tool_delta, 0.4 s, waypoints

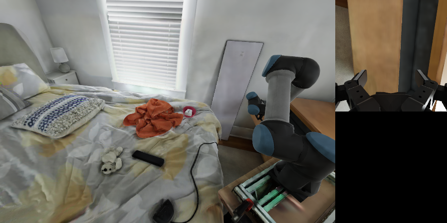R 900 676 931, 72 68 -15, 67 -74 -13, 85. Camera 695, 2 56 83, 100 -3 0

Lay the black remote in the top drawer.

R501551433539501501500
